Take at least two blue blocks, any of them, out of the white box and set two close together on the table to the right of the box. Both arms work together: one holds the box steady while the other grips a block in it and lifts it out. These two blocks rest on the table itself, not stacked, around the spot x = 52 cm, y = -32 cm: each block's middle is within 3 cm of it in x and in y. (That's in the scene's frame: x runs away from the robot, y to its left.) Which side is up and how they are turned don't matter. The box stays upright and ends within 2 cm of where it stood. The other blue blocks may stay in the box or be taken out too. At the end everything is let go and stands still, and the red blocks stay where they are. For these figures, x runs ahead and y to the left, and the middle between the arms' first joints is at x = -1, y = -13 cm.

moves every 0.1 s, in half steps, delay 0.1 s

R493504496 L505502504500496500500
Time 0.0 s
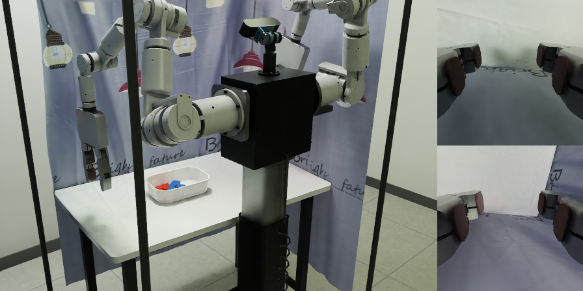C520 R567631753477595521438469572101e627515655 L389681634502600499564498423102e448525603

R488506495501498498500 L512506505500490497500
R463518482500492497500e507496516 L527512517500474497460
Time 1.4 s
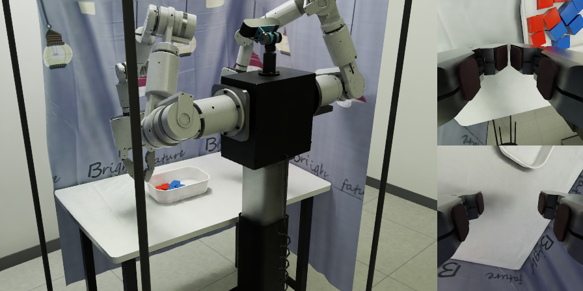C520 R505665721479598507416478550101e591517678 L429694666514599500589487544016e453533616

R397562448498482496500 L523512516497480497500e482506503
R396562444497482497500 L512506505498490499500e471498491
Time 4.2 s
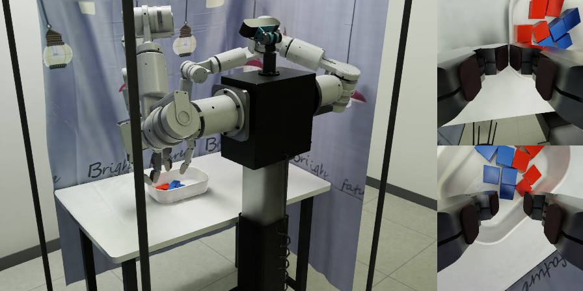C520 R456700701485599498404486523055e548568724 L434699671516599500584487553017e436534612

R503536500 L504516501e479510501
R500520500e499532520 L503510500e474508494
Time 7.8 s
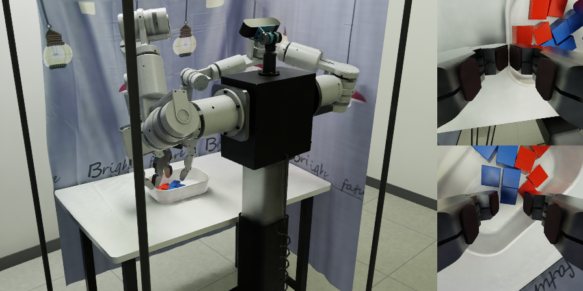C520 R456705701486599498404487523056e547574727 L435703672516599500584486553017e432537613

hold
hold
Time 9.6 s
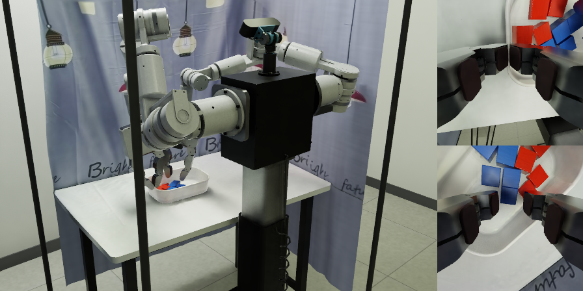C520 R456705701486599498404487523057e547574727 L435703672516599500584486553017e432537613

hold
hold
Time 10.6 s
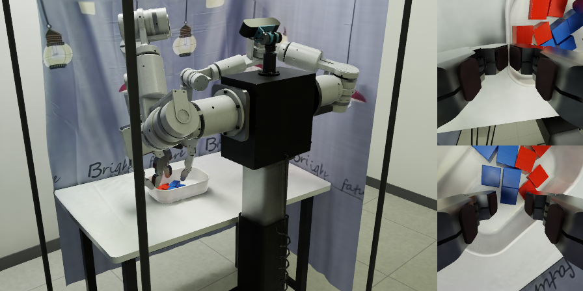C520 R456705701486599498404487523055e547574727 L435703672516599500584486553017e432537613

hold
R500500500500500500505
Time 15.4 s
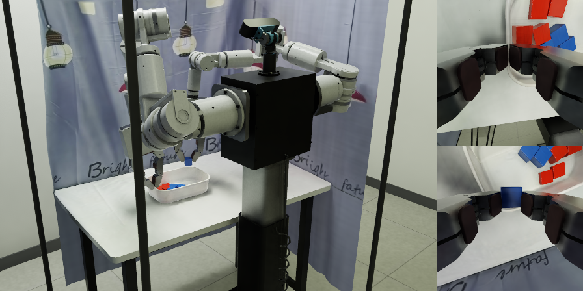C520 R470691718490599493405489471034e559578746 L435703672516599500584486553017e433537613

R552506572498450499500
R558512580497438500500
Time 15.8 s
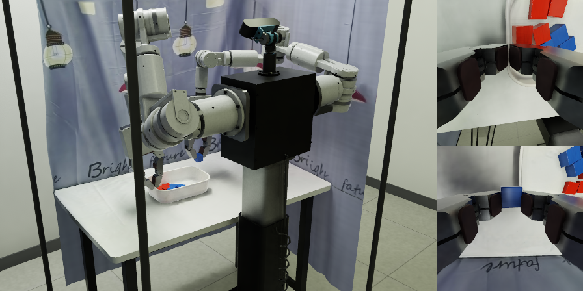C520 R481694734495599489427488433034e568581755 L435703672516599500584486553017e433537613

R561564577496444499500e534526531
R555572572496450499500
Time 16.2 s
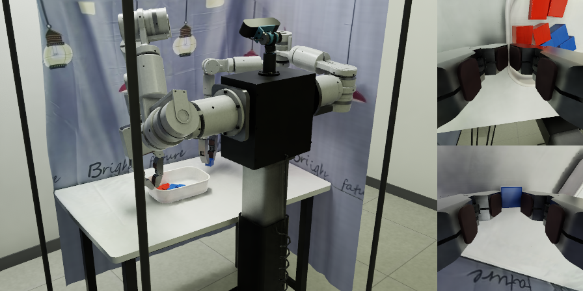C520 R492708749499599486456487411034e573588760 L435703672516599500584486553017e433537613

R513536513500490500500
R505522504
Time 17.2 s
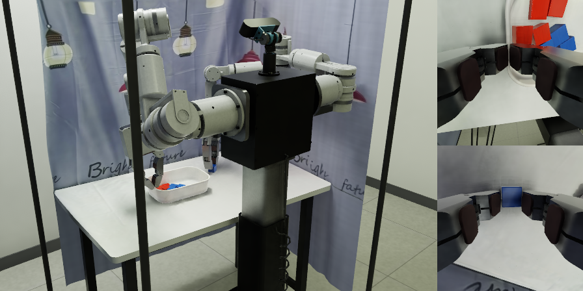C520 R494713750500599485460486409053e574592761 L435703672516599500584486553017e433537613

R500482497
R500464497
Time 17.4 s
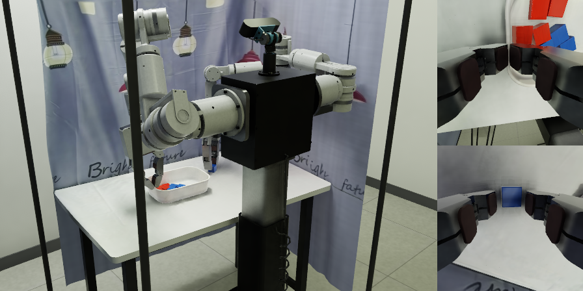C520 R494713750500599485460487409054e574591761 L435703672516599500584486553017e433537613

R491442480499492502500
R478424461499484504500
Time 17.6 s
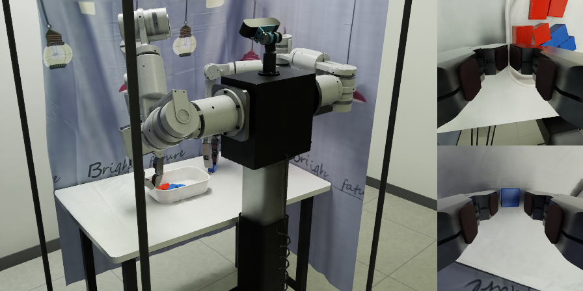C520 R494707748500599485461486409057e574588761 L435703672516599500584486553017e433537613

R461432431502472507500
R452446408502462510500e467456465
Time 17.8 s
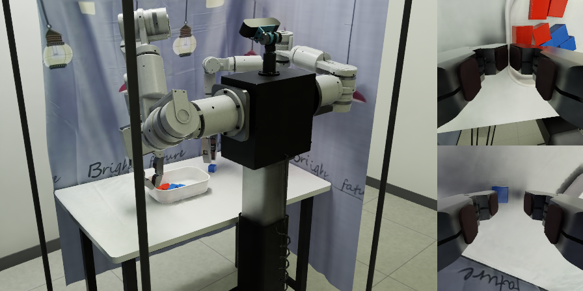C520 R490700742499599485471486405054e572584758 L435703672516599500584486553017e433537613

R446472390502458510511e458464457
R444490389505456509507 L500498500
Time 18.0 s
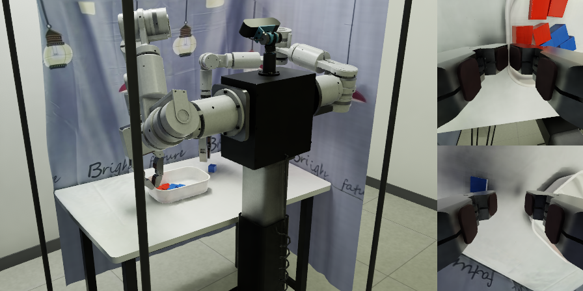C520 R484695731497599486486486402061e567581754 L435703672516599500584486553017e433537613

R442498382504454511500
R444500380504454511500
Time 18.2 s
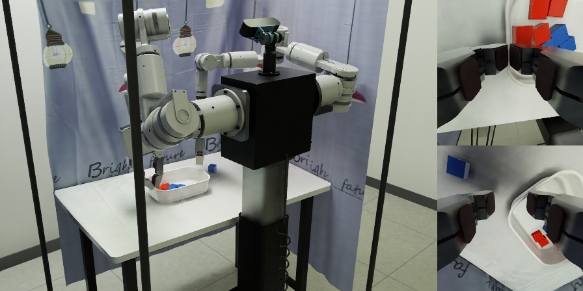C520 R478695719496599487504487401064e562580749 L435703672516599500584486553017e433537613

R446510384504456508500
R449518390504458508500
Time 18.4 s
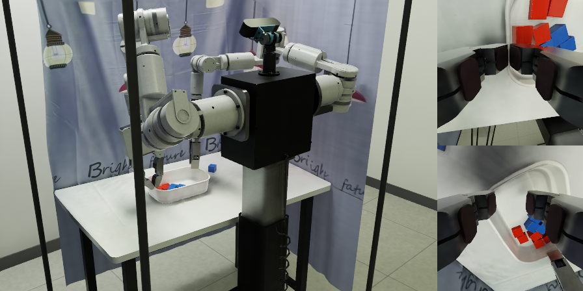C520 R472696707495599488521489403064e556581744 L435703672516599500584486553017e433537613

R461532413502468507500e457510449
R473540433502476504500e466516459
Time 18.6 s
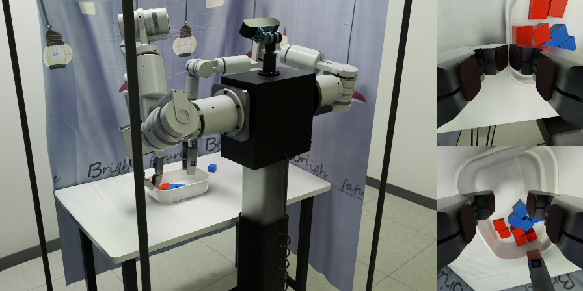C520 R467699696493599487534490406061e552582738 L435703672516599500584486553017e433537613

R486538467503486503500
R493530484502494501500
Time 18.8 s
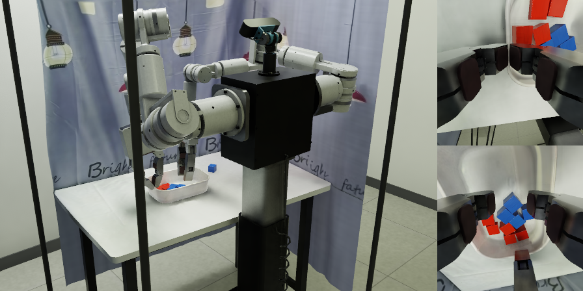C520 R465703692493599488539492408064e549584735 L435703672516599500584486553017e433537613

R499516494
R501506498
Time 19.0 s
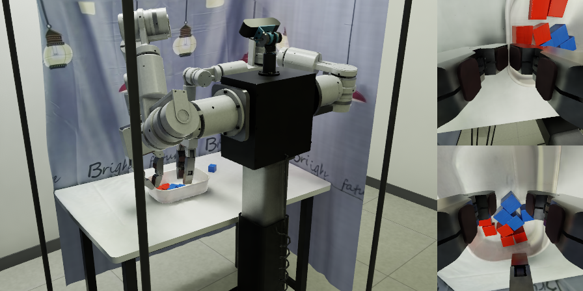C520 R465705692493599488539492408064e549585735 L435703672516599500584486553017e433537613

hold
Re500512503
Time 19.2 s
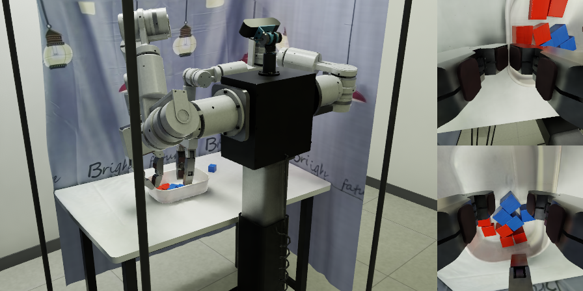C520 R465705692493599488539492408060e548586735 L435703672516599500584486553017e433537613

Re500512503
hold
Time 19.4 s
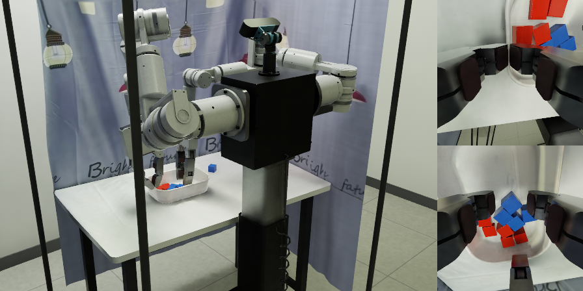C520 R465705692493599489540492409064e548586735 L435703672516599500584486553017e433537613

hold
hold
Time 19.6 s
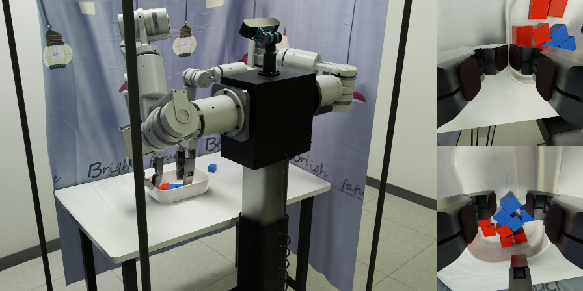C520 R465705692493599488540492409065e548587735 L435703672516599500584486553017e433537613

hold
hold
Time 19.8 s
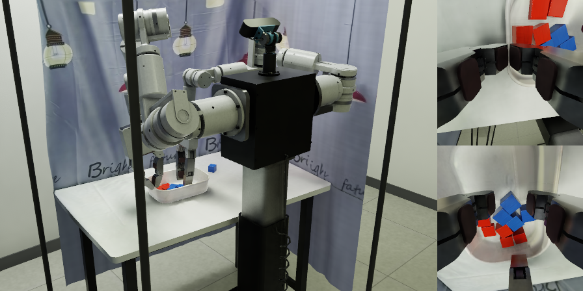C520 R465705692493599488540492409060e548587735 L435703672516599500584486553017e433537613

hold
hold
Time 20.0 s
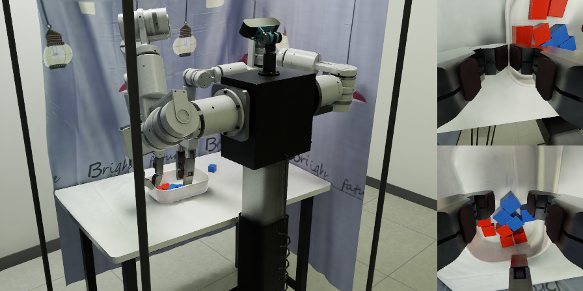C520 R465705692493599488540492409063e548587735 L435703672516599500584486553017e433537613

hold
hold
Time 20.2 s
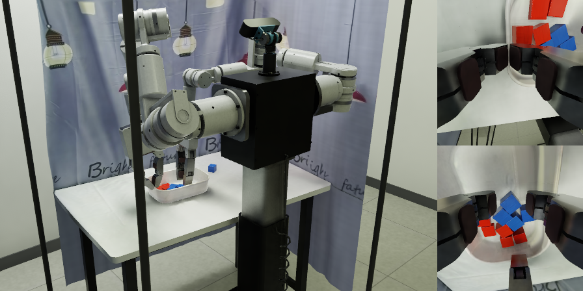C520 R465705692493599488540492409065e548587735 L435703672516599500584486553017e433537613

hold
hold
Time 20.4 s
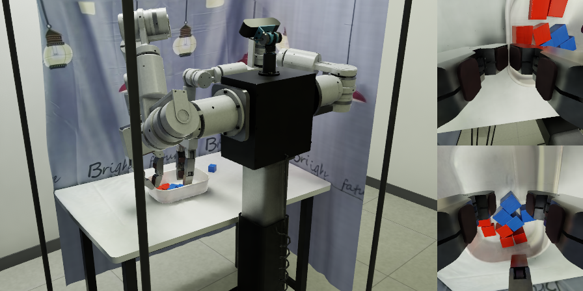C520 R465705692493599488540492409062e548587735 L435703672516599500584486553017e433537613

hold
hold
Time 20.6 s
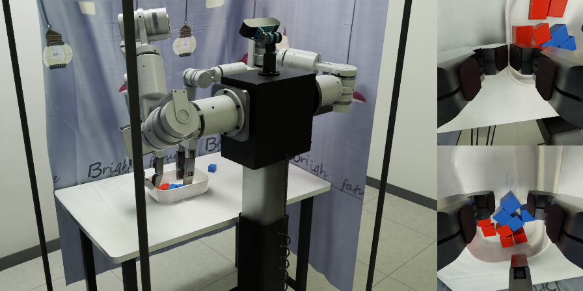C520 R465705692493599488540492409061e548587735 L435703672516599500584486553017e433537613

hold
hold
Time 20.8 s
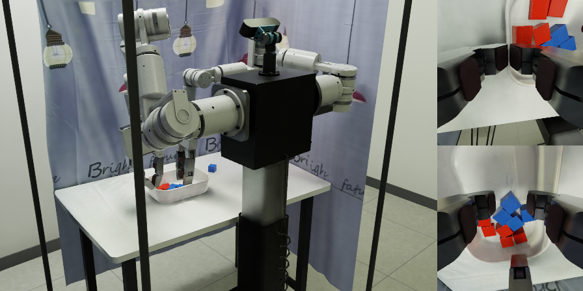C520 R465705692493599488540492409065e548587735 L435703672516599500584486553017e433537613

hold
L500502500
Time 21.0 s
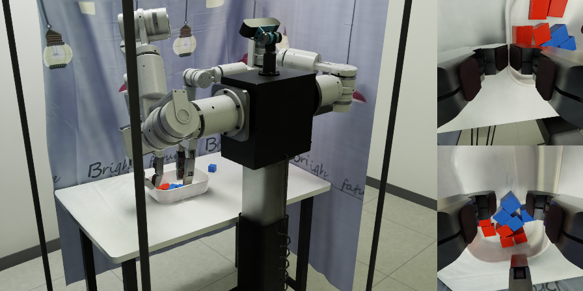C520 R465705692493599488540492409064e548587735 L435703672516599500584486553017e433537613

hold
hold
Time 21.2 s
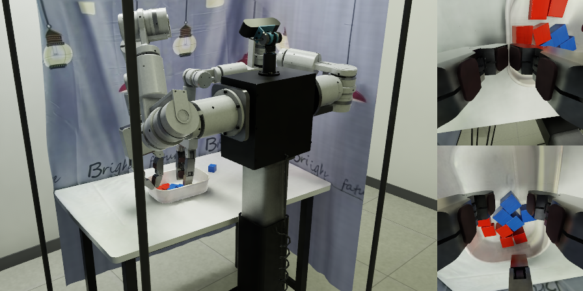C520 R465705692493599488540492409060e548587735 L435703672516599500584486553017e433537613

hold
hold
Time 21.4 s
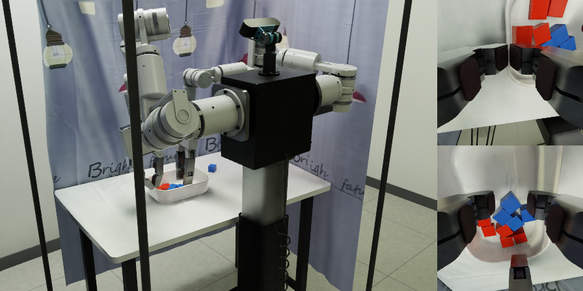C520 R465705692493599488540492409064e548587735 L435703672516599500584486553017e433537613

hold
hold
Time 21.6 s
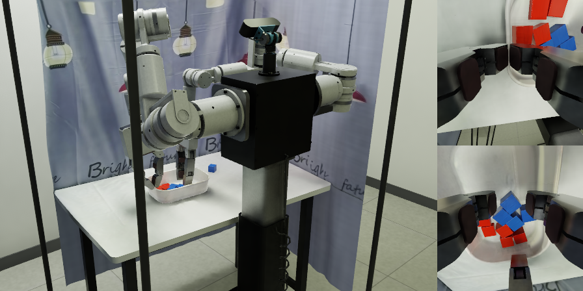C520 R465705692493599488540492409065e548587735 L435703672516599500584486553017e433537613

R500504497
R498508496499498502500
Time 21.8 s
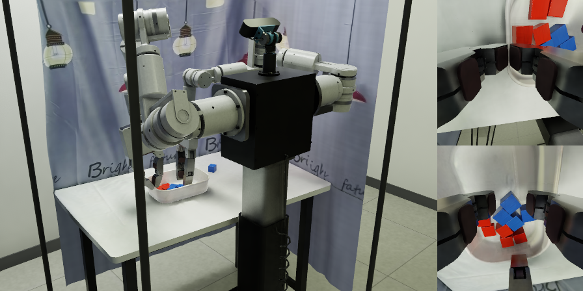C520 R465705692493599488540492409061e548587735 L435703672516599500584486553017e433537613

R500512497
R500516500
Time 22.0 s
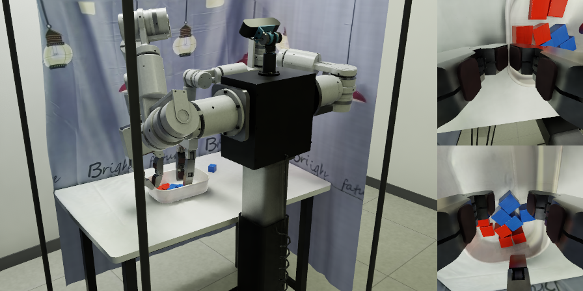C520 R465706691492599488540492409061e548588736 L435703672516599500584486553017e433537613

R500518500
R500518500
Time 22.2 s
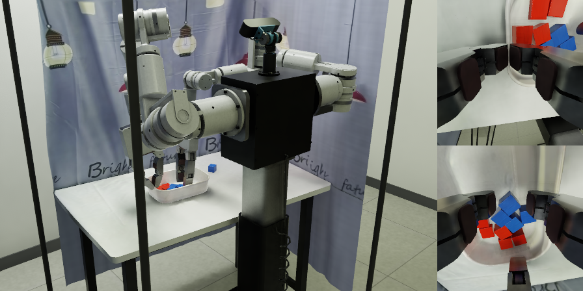C520 R465708691492599488540492409065e549589736 L435703672516599500584486553017e433537613

R498518499e497526500
R497516497e496528499
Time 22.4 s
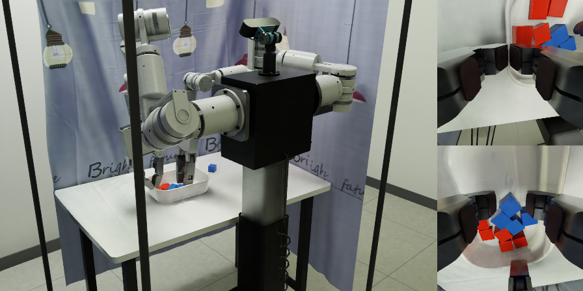C520 R465710692492599488541492409064e548591736 L435703672516599500584486553017e433537613

R497514495
R497510497
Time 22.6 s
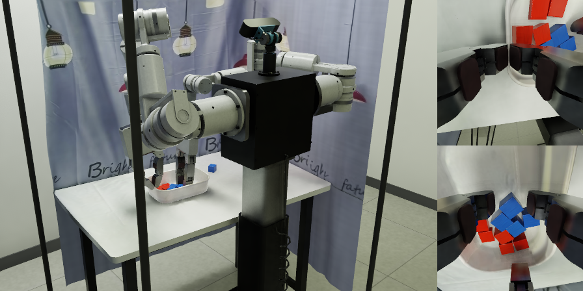C520 R465712691492599488540492409060e548593736 L435703672516599500584486553017e433537613

R498504499502500501495
R500502500502500501493
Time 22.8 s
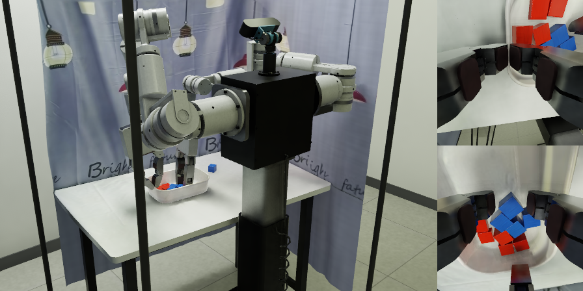C520 R464712691492599488540493409057e548593736 L435703672516599500584486553017e433537613

R502502501500500500488e499516502
R500502500500500500490e498520499
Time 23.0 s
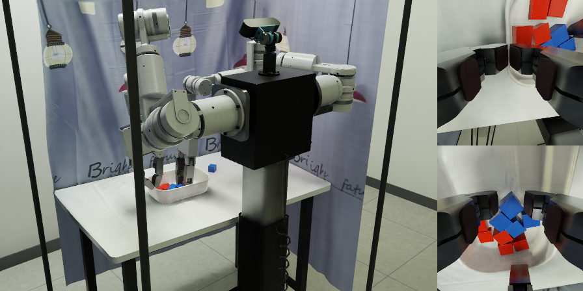C520 R464712691492599489541493409048e548594736 L435703672516599500584486553017e433537613

R500500497498500499505
R500500500500500500505
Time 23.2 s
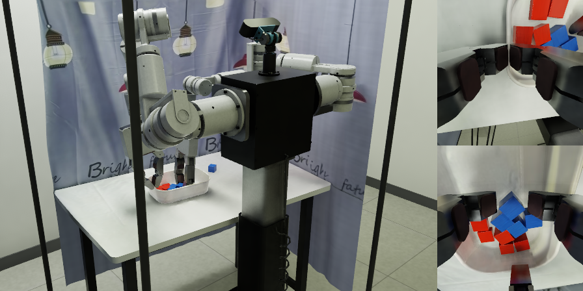C520 R464713691492599488540492409044e548595736 L435703672516599500584486553017e433537613

hold
hold
